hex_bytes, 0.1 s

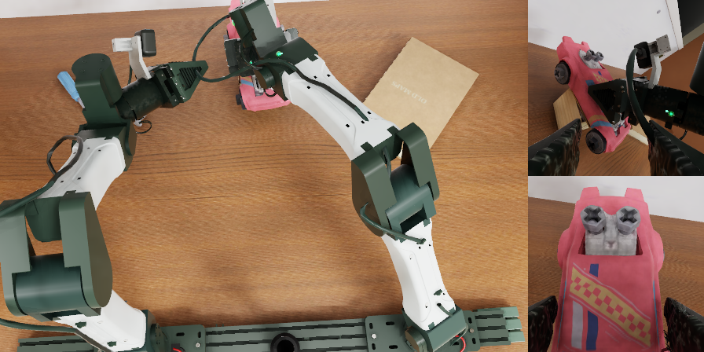R -17 744 534, -12 72 68, 98 -2 19, 91. L -134 679 446, 73 21 65, 57 -72 -41, 58. Camera 886, -1 94 33, 100 1 0

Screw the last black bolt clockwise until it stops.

8287FC7D38068128080007F78307668D58188604B4
